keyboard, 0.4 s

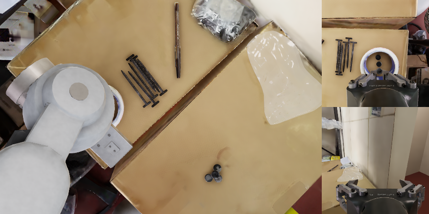R 491 540 -181, -24 28 93, 97 -1 25, 102. L -81 681 -18, 0 100 0, -72 0 -70, 15. Camera 720, 7 100 -4, 100 -7 0

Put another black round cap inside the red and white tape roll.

L> a1 f12 w1 x15
